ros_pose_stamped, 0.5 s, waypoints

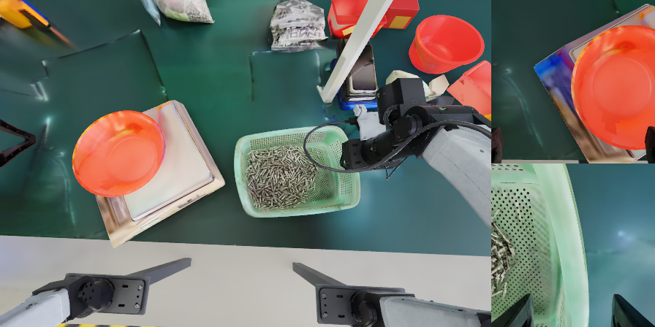R 332 -292 96, 14 3 -99, 12 -99 -1, 53. L 270 355 317, 47 1 -88, 1 -100 -1, 98. Camera 141 -40 617, 32 3 -95, 4 -100 -2
right_pose: {position: {x: 0.3318, y: -0.2920, z: 0.0956}, orientation: {x: -0.996, y: -0.059, z: -0.069, w: 0.010}}
right_gripper: {position: 0.0526}
left_pose: {position: {x: 0.2699, y: 0.3547, z: 0.3168}, orientation: {x: -0.970, y: -0.006, z: -0.243, w: 0.004}}
left_gripper: {position: 0.0982}

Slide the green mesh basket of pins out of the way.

right_pose: {position: {x: 0.3298, y: -0.2942, z: 0.0805}, orientation: {x: -0.996, y: -0.062, z: -0.063, w: 0.003}}
right_gripper: {position: 0.0000}
